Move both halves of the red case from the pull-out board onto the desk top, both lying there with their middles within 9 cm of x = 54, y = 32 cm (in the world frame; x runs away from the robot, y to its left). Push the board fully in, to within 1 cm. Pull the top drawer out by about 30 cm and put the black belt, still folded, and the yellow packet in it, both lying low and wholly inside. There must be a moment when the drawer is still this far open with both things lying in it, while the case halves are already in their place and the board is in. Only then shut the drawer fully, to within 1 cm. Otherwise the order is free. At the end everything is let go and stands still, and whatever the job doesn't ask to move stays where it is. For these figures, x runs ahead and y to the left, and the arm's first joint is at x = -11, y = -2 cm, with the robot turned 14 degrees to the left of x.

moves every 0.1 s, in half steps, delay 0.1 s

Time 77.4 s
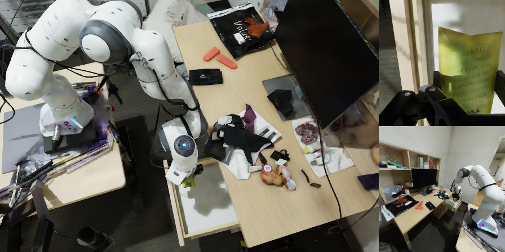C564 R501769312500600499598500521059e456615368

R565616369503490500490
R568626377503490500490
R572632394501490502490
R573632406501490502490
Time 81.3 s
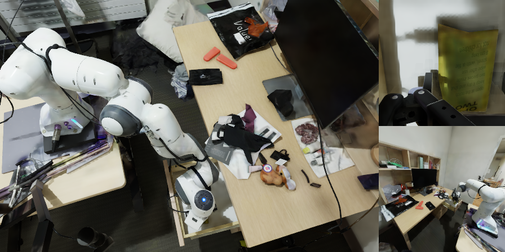C564 R517807281500600500597500524075e457662344

R484338528
R478320543
R476316566
R474320582
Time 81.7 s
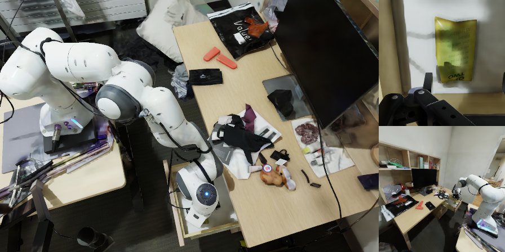C564 R518786282500600498597501523075e459644349

R477330603506496501500
R480340616506496501500
R487356631503494500500
R493368639503494500500
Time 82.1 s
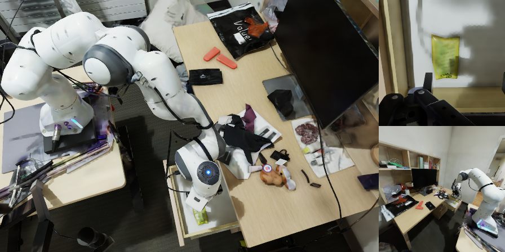C564 R519762295500600499597500524075e457621360

R499386646501480502500e442380572
R506398651501466502500e440394563
R513414654500456500500
R519424656502452499500
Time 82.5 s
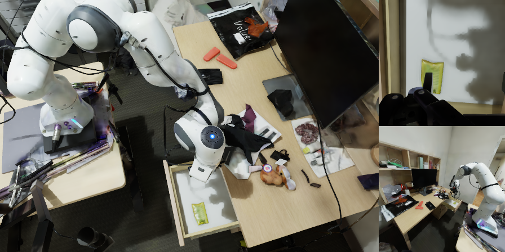C564 R520747318499600500594501535075e451605372

R526438658500448497500
R532450659500446497500
R536460658500444497500
R541468654500442497500
